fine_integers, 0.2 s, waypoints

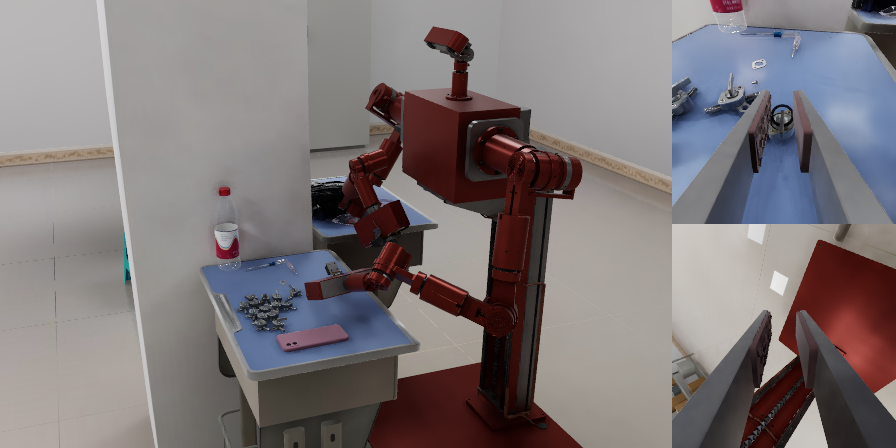R 150 12 30, -23 54 -81, 31 -75 -59, 18. L 394 40 34, 16 -90 -40, -98 -18 1, 15. Camera 943 1677 830, -32 -88 -34, -94 34 0
15048,1243,3042,-24719,-4940,1606,1774,39372,4013,3419,16622,-13817,10847,1543

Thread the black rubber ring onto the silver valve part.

15338,1342,3173,-24720,-4970,1436,1743,39545,3756,3443,17540,-14593,10004,1031
